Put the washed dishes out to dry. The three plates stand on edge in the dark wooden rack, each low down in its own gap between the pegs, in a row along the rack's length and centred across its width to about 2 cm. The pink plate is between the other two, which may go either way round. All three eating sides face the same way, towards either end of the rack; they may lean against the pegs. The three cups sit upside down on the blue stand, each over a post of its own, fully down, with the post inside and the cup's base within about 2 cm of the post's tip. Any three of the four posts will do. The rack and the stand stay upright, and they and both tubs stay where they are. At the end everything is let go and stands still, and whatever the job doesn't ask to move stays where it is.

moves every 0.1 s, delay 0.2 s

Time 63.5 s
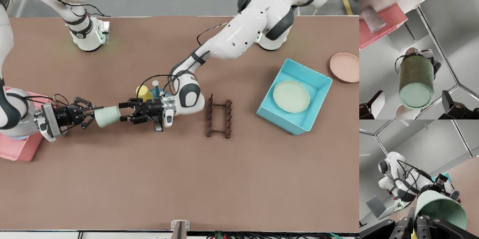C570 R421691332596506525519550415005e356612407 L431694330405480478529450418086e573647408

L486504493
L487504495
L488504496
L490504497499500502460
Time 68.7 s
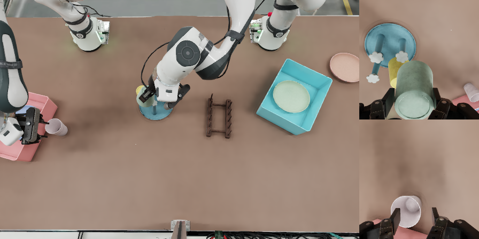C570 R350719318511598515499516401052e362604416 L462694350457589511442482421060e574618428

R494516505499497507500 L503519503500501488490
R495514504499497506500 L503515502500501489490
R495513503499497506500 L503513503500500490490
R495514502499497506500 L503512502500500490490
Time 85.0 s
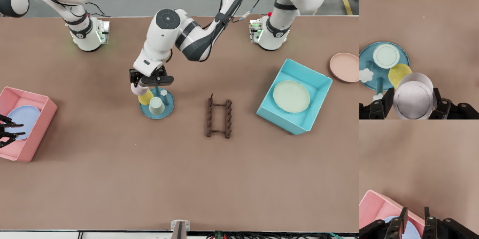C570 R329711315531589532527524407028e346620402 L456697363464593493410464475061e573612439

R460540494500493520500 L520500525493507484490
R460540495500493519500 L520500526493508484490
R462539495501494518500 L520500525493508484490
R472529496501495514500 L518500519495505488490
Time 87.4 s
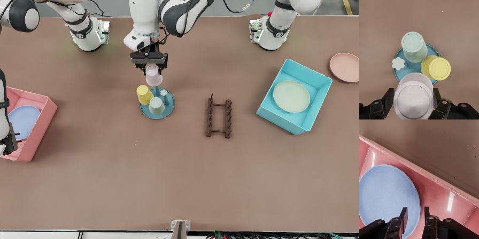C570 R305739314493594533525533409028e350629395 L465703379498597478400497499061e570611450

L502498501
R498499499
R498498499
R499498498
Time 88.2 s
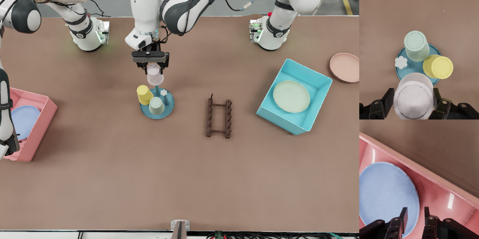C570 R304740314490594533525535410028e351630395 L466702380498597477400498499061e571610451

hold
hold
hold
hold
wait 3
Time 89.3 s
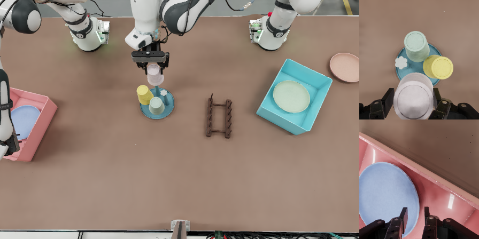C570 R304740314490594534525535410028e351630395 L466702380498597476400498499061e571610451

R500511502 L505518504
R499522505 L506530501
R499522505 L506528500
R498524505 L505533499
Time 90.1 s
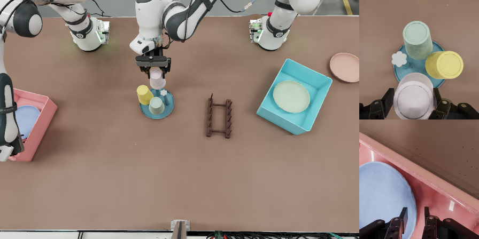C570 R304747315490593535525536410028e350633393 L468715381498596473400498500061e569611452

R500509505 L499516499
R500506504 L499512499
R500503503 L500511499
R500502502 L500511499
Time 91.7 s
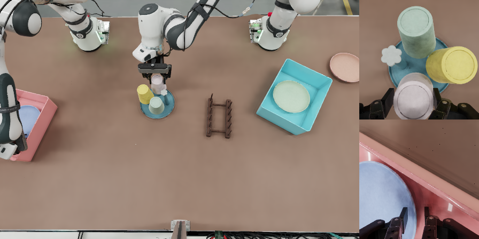C570 R304752317490594533525535410028e350632394 L468726381498596473400498500061e566615451

hold
hold
hold
hold
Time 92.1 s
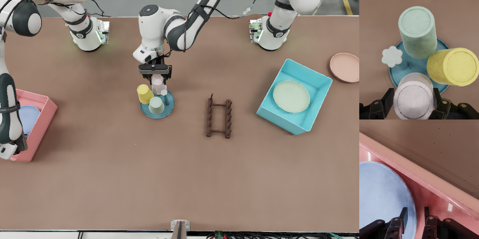C570 R304752317490594533525535410028e350632394 L468727381498596473400498499061e566615451

hold
R500499499500500500472 L499500501500499500514
R500499499500500500472 L499500501500499500513
R500499499500500500474 L499500500500500500513
R500499499500500500489 L499500500500500500509
R499503499500500500491
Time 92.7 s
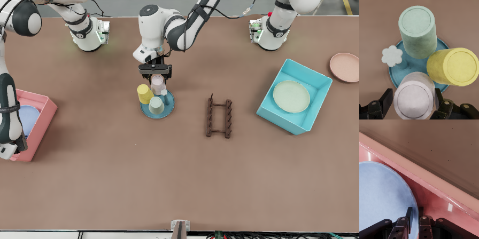C570 R304751317490594534525535410010e350632394 L468727381498596473400498499070e566615451

R499504499500500500491
R499504499500500500491
R499504499
R499504499
R499504499
R499504499
R499483499 L501480503
R499462499 L503460505500501500500
R499440499499500499491 L517447505501503499460
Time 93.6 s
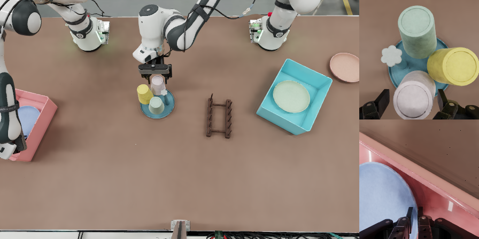C570 R304750317490594533525535410009e350631394 L467727381498596473400498499074e566615451

R499421499 L534440505502506498460
R502418501496500499493 L550450501502508498460
R505423504496500499494 L561464499503509498473
R507435508496500499494 L564478500503508498487
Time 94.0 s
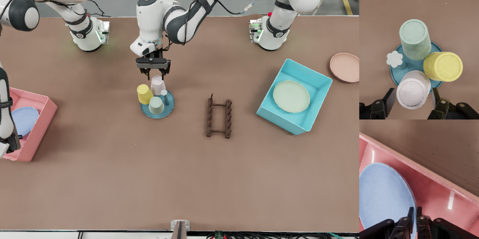C570 R304739315491594532525533409006e350627397 L467714381496596474400496501051e570610451

R506454512498500499494 L552489502502507498500
R511465514499500499494 L544492503501507499500
R516472515499500499494 L537494503500507499500
R518475514 L534495502499507499500
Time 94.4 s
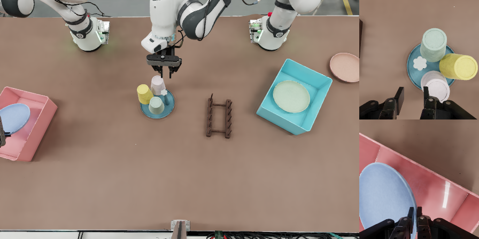C570 R305723314492596527524528407006e351619402 L480707379496597477400497505031e580602452

R519475513499500499494 L531494500499507499500
R517476511 L528493500499506499500
R514477511498501500494 L526493500499506499500
R512478510 L524493500499505500500
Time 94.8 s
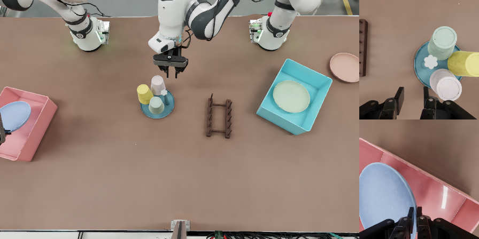C570 R308719315493596526525527407006e352615405 L486707379496598479400497509031e585599452

R511479510 L523494501499505500500
R510480509498501500494 L523494501498505500500
R510481509 L522494501498505499500
R508483508 L519494501498505499500
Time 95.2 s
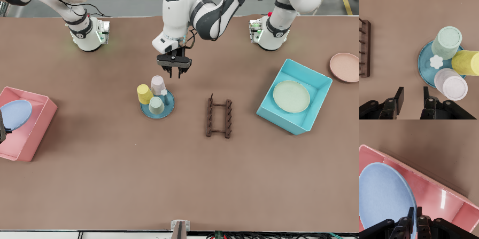C570 R311716315494597525524525406006e353613407 L490706379495598479401497510031e587598452

R506485508 L516494502499504500500
R504487507 L515495501499504500500
R504488507 L514496501499504500500
R503488507 L513496502499504500500
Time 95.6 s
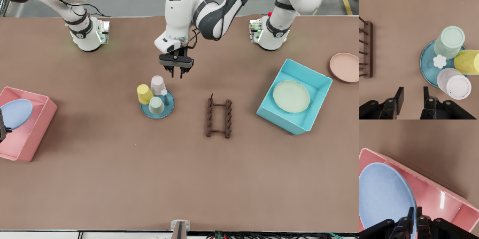C570 R312714316494597524524525406006e353611408 L492706378495598479401497511031e589597452

R503488507 L512496503499504500500
R503489506 L511496503499503500500
R502491505 L508496503
R501495504 L505498502
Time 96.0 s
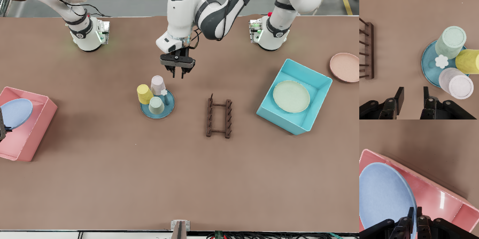C570 R313713317495597524524524406006e354610409 L493705378495598479401497513031e591596452

R499499502
R498502500
R498503498 L497502499
R498503498 L497502498
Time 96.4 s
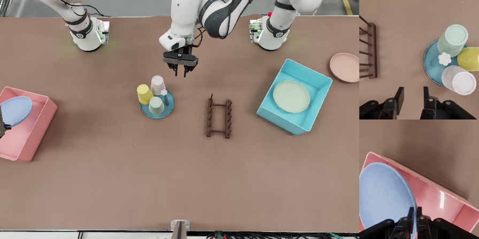C570 R314711318494597523524524406006e354608411 L496704379494598479401497515031e594594452

R498502497 L497501498
R498502497 L498501497
R498502497 L498501497
R498502498 L498501497
R498502498 L497501498
R498502498 L497501498
R498501498 L497501498
R511491499498501500494 L511499496500502499500
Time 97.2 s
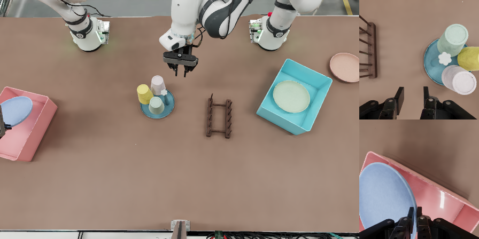C570 R314711318494597523524524406006e354608411 L496704379494598479401497515031e594594452

R523482500495501499494 L525497494501504499500
R534474502494501498494 L538494492501506500500
R544468507493502497494 L549493494502508500500
R549466513492502496494 L556490498503509501500
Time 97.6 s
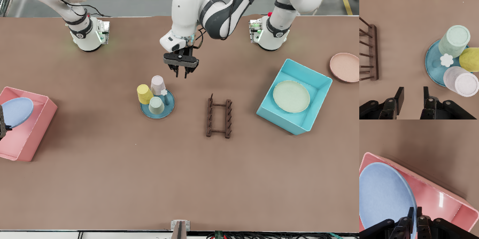C570 R315711317494597522523522405006e355607412 L497705377495598478401498517031e594594452

R551467516491502496494 L557489503504509502500
R552470518491502495494 L557489505504509502500
R552472519491502495494 L556490506504509502500
R551473519491503495494 L554492507504509502500
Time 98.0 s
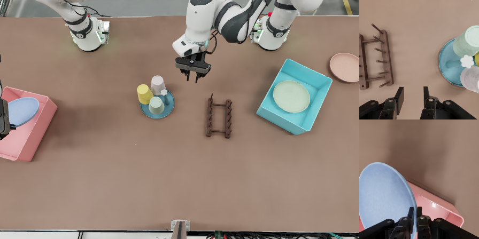C570 R327702316494599514521515404006e358602419 L510704372494598480403499525031e602592451

R551474518491503495494 L554493507504510502500
R551475518490503495494 L553494507505510503500
R551475518490502494494 L552494507505510503500
R551476519490502494494 L552495508505510503500
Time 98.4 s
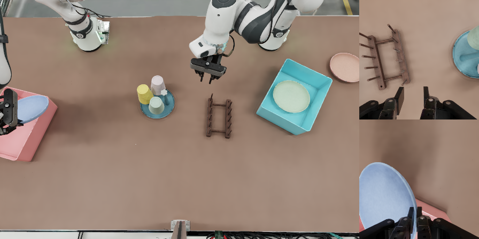C570 R340695317496600506519507402006e360596428 L525702370494598483406500533031e612589453

R551475519490503494494 L551496510505510504500
R551476518490503494494 L549496511506510504500
R552476518490503494494 L549496513506510504500
R552477518490503494494 L549497514506510504500
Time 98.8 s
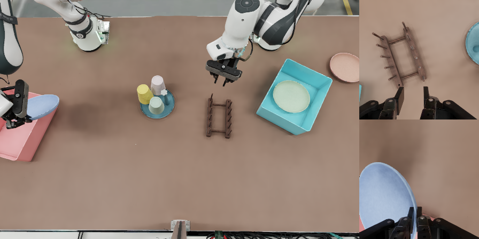C570 R353688319498600497518497402006e362591438 L540701367493599486410499543031e621588455

R550477518490503494494 L548497515507510504500
R550478518490503494494 L548498517507510503500
R550478519490503494494 L548498517507510503500
R549479519490503495494 L546498518507510503500
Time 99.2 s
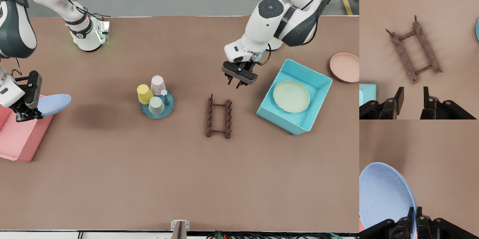C570 R367682320501599487515487402006e363589447 L554701365491599489414498551031e629587457

R549480519490503495494 L546499518507511504500
R548481518490503495494 L547499518507511504500
R545481518490503496494 L546500518507511504500
R544482518490503496494 L546500519506511503500
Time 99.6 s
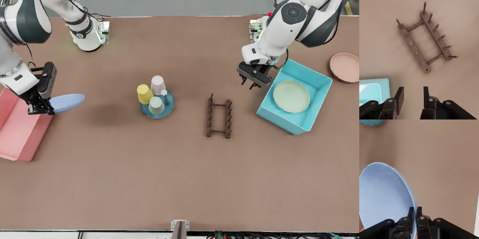C570 R382676322504597477512477403006e363587454 L569701364491599494420496559031e636587459

R544483518490503497494 L545501519506512503500
R543483517490503497494 L544502519505512503500
R543485517489503497494 L544502520505512503500
R543485516489503497494 L544503520505512503500
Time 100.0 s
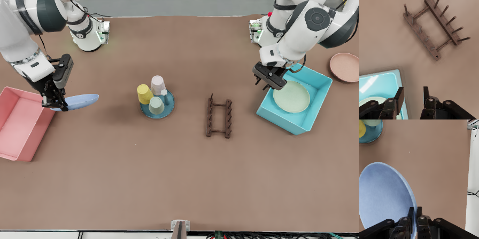C570 R396671323507594468508467406006e364587460 L583702364490600499426493567031e642588462

R541486516489503498494 L542503521506512504500
R542487516490503498494 L541504521506512504500
R542488516490504497494 L541504521505512504500
R541488515490504497494 L540505521505512504500
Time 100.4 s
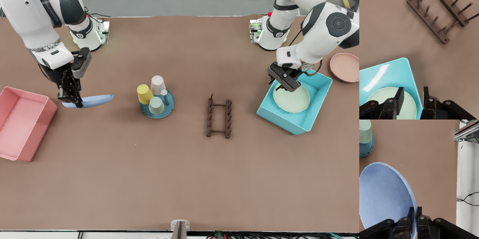C570 R411668325509590458505457410006e365586464 L598703365491599504434491574031e646589464

R540489515489504497494 L539505521505512504500
R540490514489503498494 L538506522505512504500
R539491514489503498494 L537506521505512504500
R538492512489504498494 L537506521505512504500
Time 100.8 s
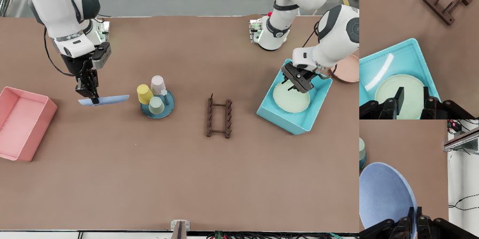C570 R426665327510585449501448414006e367586465 L613705366491599508442488581031e649590466

R537493510489504497494 L537506521505512504500
R537494508490504497494 L536506520505512504500
R539497507490504497494 L536506520504511504500
R541499505490504497494 L536505519504511504500
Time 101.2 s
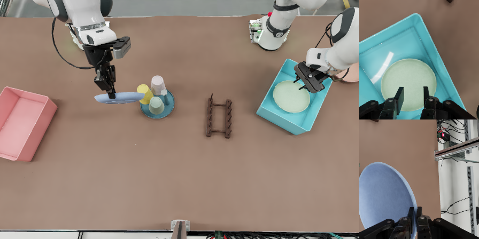C570 R440662331510579439497439421006e369587466 L627708369493599513451485586031e652591467

R543499502491503497494 L535505518504511504500
R545499499491503497494 L535506518505511505500
R547499497491503496494 L535507518505512504500
R547500496492503496494 L536508518505511504500
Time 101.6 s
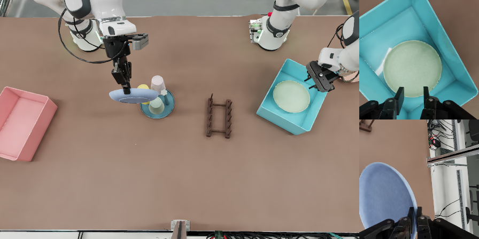C570 R453662335510572431494431428006e373587466 L641711372494598516459483590031e653591468

R547501497492503497494 L536509518505511503500
R547502497492503497494 L537510517505511503500
R547502497492504497494 L537511517505511502500
R548503497493504497494 L538512517505511502500
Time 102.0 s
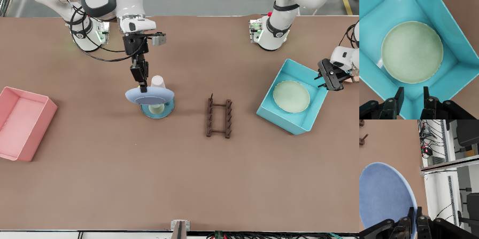C570 R467663336510564424491424435006e376588460 L653713375494598519469480593031e655592469

R550505498493503497494 L539513517505511501500
R551506499493503497494 L538513516506510501500
R552507499493503497494 L538513515505510501500
R552508500494503497494 L538514513505510501500
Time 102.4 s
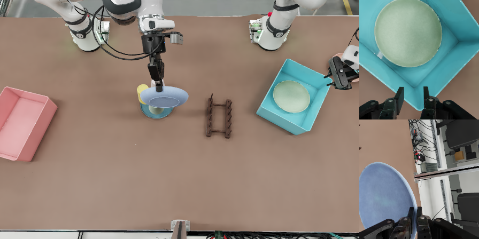C570 R480664337509556418487419443006e379590450 L667717379495597522478477595031e656592468

R552508500494503497495 L537514511505510500500
R552509500494503497495 L537515510504510500500
R552509501494503497494 L537515510504510500500
R551510501494503497495 L536515510504510500500
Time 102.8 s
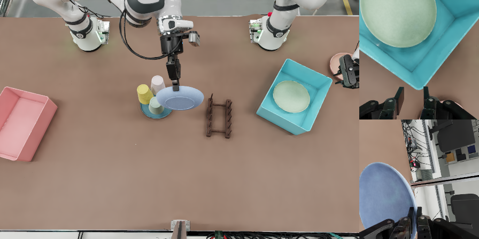C570 R495666339509549413484415450006e385595439 L680720383497597526486474596031e655592464

R551510500494503498495 L536515510504510501500
R550511500493503498495 L536516509503510501500
R549511500494503498495 L534517509503509502500
R549512500494503498494 L532519508502508504500
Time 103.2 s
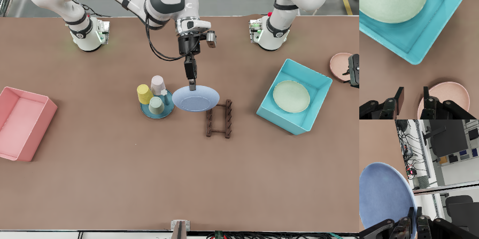C570 R510668341508543410481412456006e394602430 L694724386501596529494471595031e656592460

R549512500494503498495 L529523507502508506500
R548511500494503499495 L526526505502507507500
R545515500495503499494 L522530505502507508500
R540517500495503499495 L517532504502506509500
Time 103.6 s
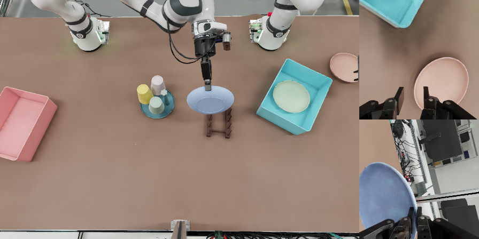C570 R524672342508536407478410463006e406612426 L709726390508594532500468595031e660595459

R533516499496503499494 L512531504502505509500
R527514498497502499495 L507529502502504508500
R519509497497502499495 L502525501502504508500
R512507497 L497523500502503507500
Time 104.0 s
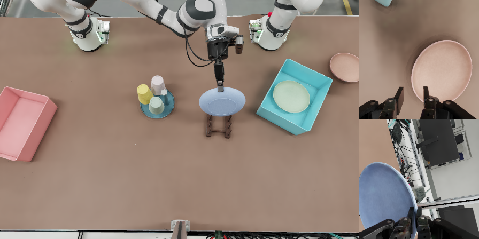C570 R535678343507532406477408467006e416623425 L719731393509594532505467594031e669599461

R506507497 L493522500502503506500
R502507499 L491522500502502506500
R501506499 L490522499502502505500
R500506500 L490522499502502505500
